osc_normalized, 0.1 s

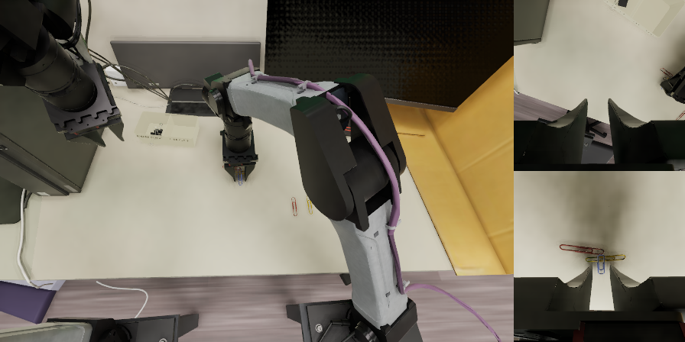R 340 -7 13, -1 0 -100, 1 -100 0, 24. L 321 215 213, 36 15 -92, 38 -93 -1, 27. Camera 57 -5 544, 48 -8 -87, -7 -100 5

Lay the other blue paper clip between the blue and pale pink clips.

[0.000, 0.000, 0.000, 0.001, 0.003, 0.001, 0.49, 0.000, 0.000, 0.000, 0.000, 0.000, 0.000, 0.39]
